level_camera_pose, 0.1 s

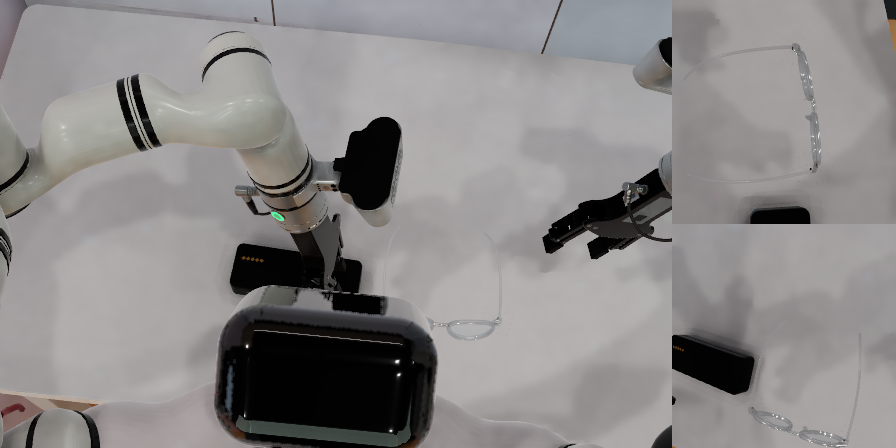R 255 809 348, -45 89 -8, 88 46 9, 56. L -3 871 337, 21 97 -12, -18 -8 -98, 23. Camera 1017, 0 91 42, 100 0 0
R564702337455589492588546509056 L499718334521597488482492402023

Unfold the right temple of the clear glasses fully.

R564702337455589492589546508056 L486716338528595488484493402023
